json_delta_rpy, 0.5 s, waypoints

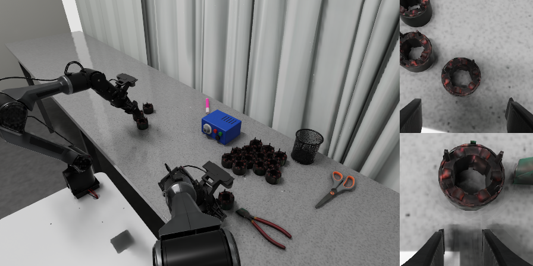R 209 -146 28, 49 2 -87, 2 -100 -1, 28. L 253 352 110, 54 11 -83, 17 -98 -2, 62. Camera -119 -447 626, 54 59 -60, 74 -68 1

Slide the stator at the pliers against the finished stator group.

{"right": {"position": {"x": -0.4, "y": -3.4, "z": 1.1}, "rotation": {"roll": -0.4, "pitch": -0.2, "yaw": 0.0}}, "left": {"position": {"x": 7.3, "y": 4.9, "z": -27.8}, "rotation": {"roll": -1.3, "pitch": 3.9, "yaw": 0.3}}}
